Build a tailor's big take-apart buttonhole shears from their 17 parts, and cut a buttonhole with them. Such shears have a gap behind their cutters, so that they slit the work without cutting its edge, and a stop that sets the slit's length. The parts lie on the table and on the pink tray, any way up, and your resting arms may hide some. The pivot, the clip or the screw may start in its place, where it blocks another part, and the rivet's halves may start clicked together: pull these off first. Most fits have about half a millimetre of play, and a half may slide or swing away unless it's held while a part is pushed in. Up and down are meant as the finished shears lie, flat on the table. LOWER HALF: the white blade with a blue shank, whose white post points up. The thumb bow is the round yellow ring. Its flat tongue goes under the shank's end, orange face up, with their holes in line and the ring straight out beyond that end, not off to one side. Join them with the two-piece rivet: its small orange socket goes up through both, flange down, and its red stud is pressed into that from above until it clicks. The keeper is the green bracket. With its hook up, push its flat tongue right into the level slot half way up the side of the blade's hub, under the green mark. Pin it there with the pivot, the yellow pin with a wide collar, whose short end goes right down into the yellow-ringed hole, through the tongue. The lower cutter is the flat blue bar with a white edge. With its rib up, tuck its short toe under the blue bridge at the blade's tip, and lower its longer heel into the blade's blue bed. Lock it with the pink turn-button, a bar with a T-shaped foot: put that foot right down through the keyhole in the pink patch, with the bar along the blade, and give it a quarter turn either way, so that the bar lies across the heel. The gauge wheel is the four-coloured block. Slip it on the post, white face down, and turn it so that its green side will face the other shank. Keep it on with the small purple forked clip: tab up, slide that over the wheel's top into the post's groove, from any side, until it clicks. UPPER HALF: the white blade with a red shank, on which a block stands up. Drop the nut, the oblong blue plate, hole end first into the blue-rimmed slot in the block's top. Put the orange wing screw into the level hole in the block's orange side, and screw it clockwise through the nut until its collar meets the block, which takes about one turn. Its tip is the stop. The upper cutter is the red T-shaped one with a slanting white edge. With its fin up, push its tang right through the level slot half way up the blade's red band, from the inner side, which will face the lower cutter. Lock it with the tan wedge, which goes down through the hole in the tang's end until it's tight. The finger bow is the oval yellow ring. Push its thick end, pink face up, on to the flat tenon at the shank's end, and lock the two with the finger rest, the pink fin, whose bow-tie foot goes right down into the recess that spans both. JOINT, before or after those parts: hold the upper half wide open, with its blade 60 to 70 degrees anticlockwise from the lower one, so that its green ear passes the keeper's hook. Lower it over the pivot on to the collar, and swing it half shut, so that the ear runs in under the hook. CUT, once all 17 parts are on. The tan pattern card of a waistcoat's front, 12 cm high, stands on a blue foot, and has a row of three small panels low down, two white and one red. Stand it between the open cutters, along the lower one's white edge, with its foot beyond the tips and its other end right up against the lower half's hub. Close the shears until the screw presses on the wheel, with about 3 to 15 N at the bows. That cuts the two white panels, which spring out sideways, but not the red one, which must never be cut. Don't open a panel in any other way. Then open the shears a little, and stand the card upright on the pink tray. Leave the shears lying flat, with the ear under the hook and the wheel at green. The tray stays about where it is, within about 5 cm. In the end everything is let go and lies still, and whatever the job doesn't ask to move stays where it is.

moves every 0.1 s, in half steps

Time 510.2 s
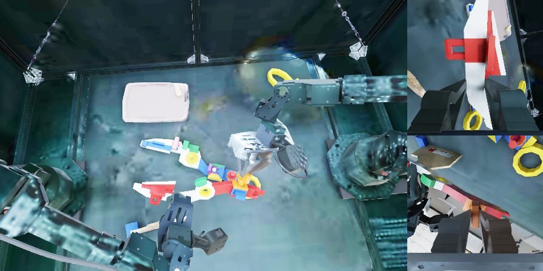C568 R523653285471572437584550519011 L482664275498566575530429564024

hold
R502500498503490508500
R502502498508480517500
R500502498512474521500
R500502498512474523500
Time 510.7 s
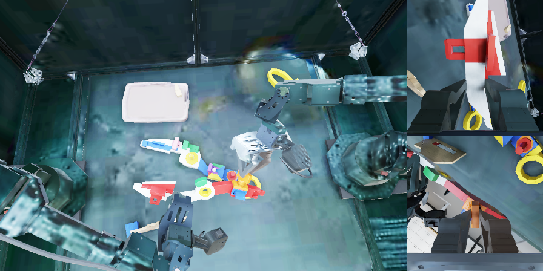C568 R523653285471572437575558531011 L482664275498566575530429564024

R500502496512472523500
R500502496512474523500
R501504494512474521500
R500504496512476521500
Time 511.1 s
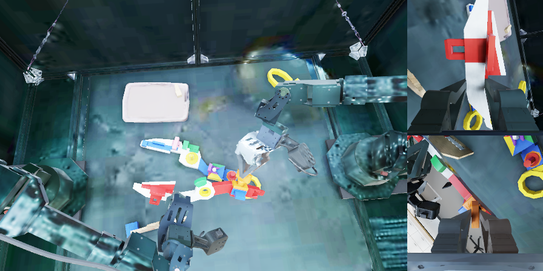C568 R523654285470572437562565545011 L482664275497566575530429564024

R499506494505492507500
R499510492497506494500
R499506494485532470500
R498504496477552451500
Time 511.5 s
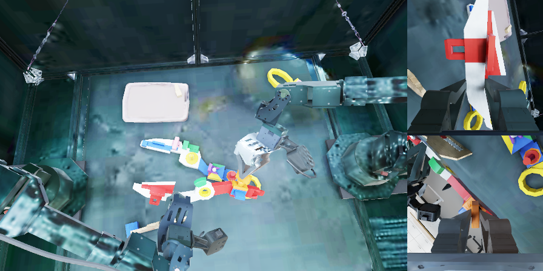C568 R522654284470572437570561537011 L482664275497566575530429564024

R498506496469570434500
R498504496465578428500
R496506496462580424500
R496506496462580424500
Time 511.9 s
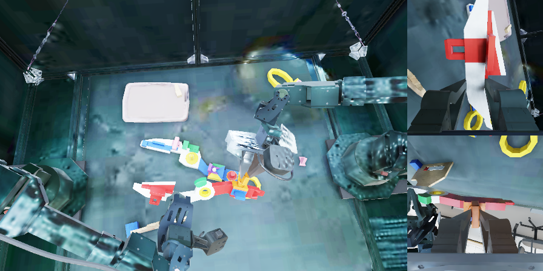C568 R523654284470572437595524482011 L482664275498566575530429564024

R496506496462580422500
R498506496462582422500
R496506498462582422500
R496506498462582424500
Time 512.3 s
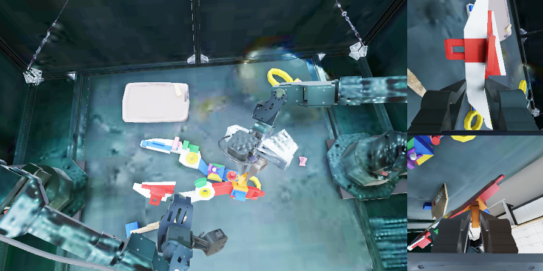C568 R523654283471571436570469435011 L482664275498566575530429563024

R496506500464582424500
R496504500464582424500
R496506500462582424500
R496506500462582424500
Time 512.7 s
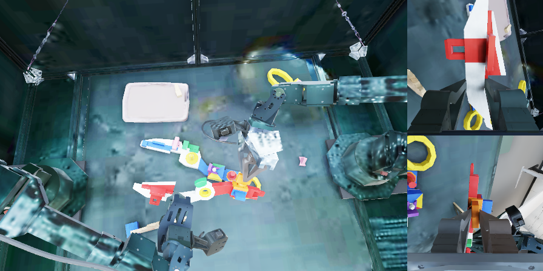C568 R523654283471570435504433426011 L482664275498566575530429563024

R496508500462584424500
R496508496463582426500
R498506498463582426500
R498506498464582424500
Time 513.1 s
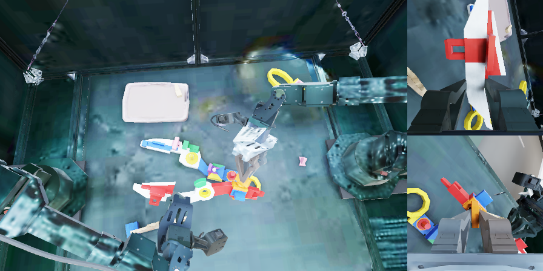C568 R522654282470569434435435461011 L482664275497566575530429564024

R498504498465582426500
R500504498465580426500
R500504498465580428500
R500506496467578426500
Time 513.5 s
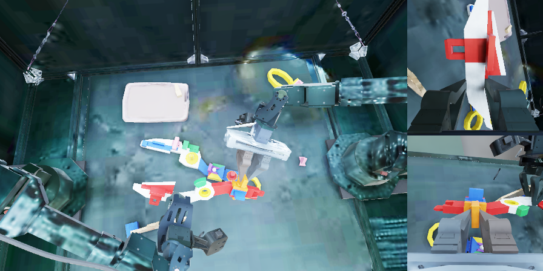C568 R522655282468569435405474518011 L482664275497566575530429564024

R500506496467578428500
R498504496467578428500
R498504496467578428500
R500506496465578428500
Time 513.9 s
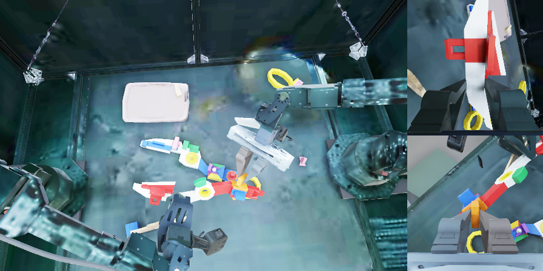C568 R522655282468570436428526565011 L482664275497566575530429564024

R500506496465578426500
R500506496465578426500
R501506494467576428500
R498506496469574428500
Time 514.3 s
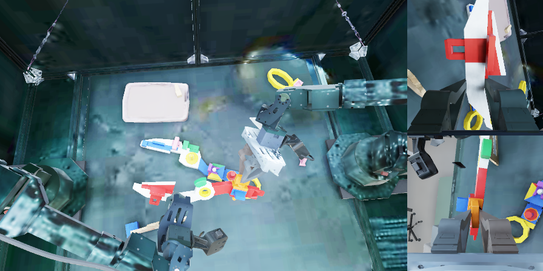C568 R522655283468571437482561577011 L482664275497566575530429564024

R498504496476558443500
R497504494482544458500
R496504496490522477500
R496504496497506490500
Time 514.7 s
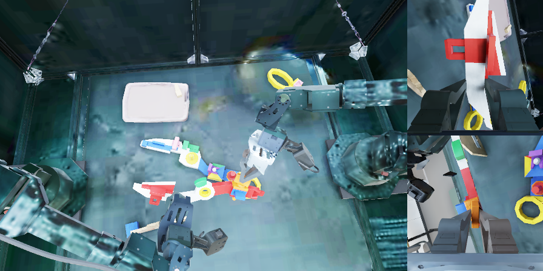C568 R522656283469571437525570567011 L482664275498566575530429564024

R496504496
R496504496
R496504496
R496504496
R496504496
R496504496
R496504496
R496504496
R496504496
